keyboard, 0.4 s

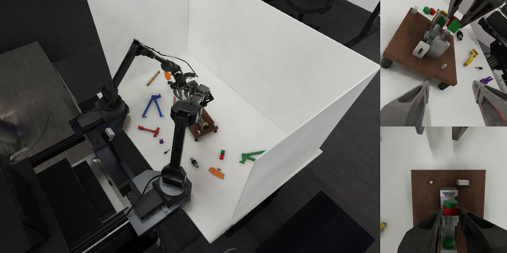R 38 1098 909, -14 96 25, 88 0 48, 19. L -31 1136 1008, 28 32 -91, -72 -56 -42, 55. Camera 1231, 0 81 58, 100 0 0

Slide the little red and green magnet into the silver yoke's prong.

R> a1 f3 w1 x19
